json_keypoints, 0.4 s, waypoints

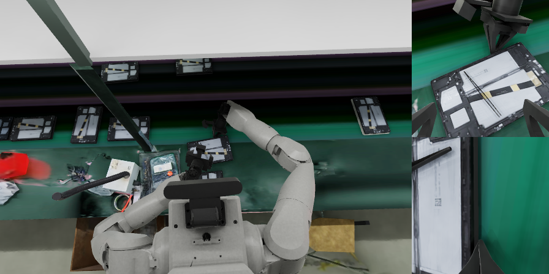R 573 -81 17, -38 34 -86, 92 11 -37, 0. L 432 3 144, 75 -24 -62, -32 -95 -3, 87. Camera 54 -10 1296, 38 -1 -93, -7 -100 -2
{"right": {"points": [618.9, -121.5, 119.9, 563.8, -82.1, 20.3, 582.3, -80.0, 12.9]}, "left": {"points": [341.7, 31.4, 218.1, 414.3, -47.6, 142.2, 449.1, 54.0, 145.8]}}

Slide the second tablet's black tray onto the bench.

{"right": {"points": [599.8, -126.4, 123.8, 545.8, -86.3, 23.9, 564.3, -84.2, 16.7]}, "left": {"points": [331.5, 26.2, 223.4, 402.4, -56.2, 149.2, 439.2, 45.5, 150.1]}}
